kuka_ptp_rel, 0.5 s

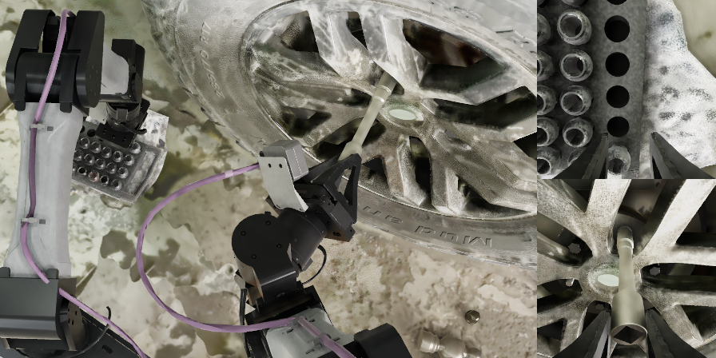R joints 56 113 41 63 57 -41, 351 38 461, 100 -3 -9, 4 -67 74, 22. L joints 31 168 93 -10 -14 -71, 342 481 60, -4 25 -97, 98 21 1, 26. Camera 68 -33 1138, 30 19 -93, 54 -84 0

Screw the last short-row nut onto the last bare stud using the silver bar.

R: PTP_REL {A1 0.41, A2 -2.82, A3 3.28, A4 -14.45, A5 1.65, A6 7.12}
R: GRIP(0.0)
L: GRIP(25.3)
